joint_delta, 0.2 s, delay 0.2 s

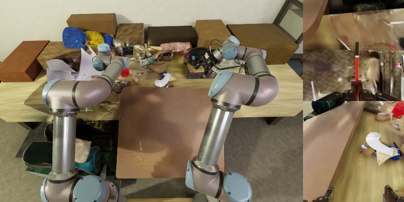R joints 69 -48 59 -88 -59 51, 762 -309 161, 0 55 -84, 97 22 14, 88. L joints 84 -42 59 -107 -90 0, 801 354 65, 1 0 -100, 10 100 0, 5. Camera -108 36 922, 63 1 -78, -1 -100 -2

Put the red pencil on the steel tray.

R500500500500500500501 L500514511478500500495
